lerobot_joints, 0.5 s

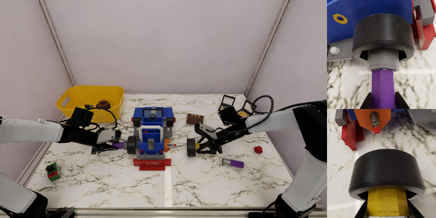R joints 21 100 50 -17 -48 -46, 276 -165 49, -1 78 -62, 97 -13 -18, 39. L joints -19 86 38 -9 38 65, 278 206 59, 23 -70 -67, -96 -4 -29, 28. Camera -161 -1 647, 76 0 -65, 0 -100 1
{"right_j1.pos": 21.1, "right_j2.pos": 99.9, "right_j3.pos": 49.8, "right_j4.pos": -17.0, "right_j5.pos": -47.6, "right_j6.pos": -46.3, "right_grip.pos": 41, "left_j1.pos": -18.7, "left_j2.pos": 86.3, "left_j3.pos": 38.2, "left_j4.pos": -9.0, "left_j5.pos": 37.7, "left_j6.pos": 65.5, "left_grip.pos": 30}

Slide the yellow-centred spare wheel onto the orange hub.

{"right_j1.pos": 22.1, "right_j2.pos": 103.8, "right_j3.pos": 50.7, "right_j4.pos": -8.8, "right_j5.pos": -55.1, "right_j6.pos": -50.8, "right_grip.pos": 0, "left_j1.pos": -18.7, "left_j2.pos": 86.3, "left_j3.pos": 38.2, "left_j4.pos": -9.0, "left_j5.pos": 37.7, "left_j6.pos": 65.5, "left_grip.pos": 0}
